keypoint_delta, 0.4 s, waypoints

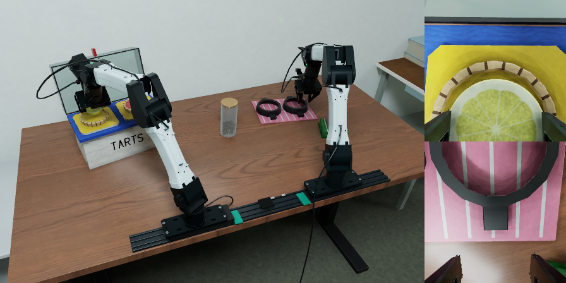R 401 829 1376, -2 99 17, 99 0 15, 48. L -432 713 1130, -29 82 49, 86 0 51, 62. Camera 922, 0 61 79, 100 0 0

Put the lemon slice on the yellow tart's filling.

R501500498500500503500500503 L503508493511499507487498495
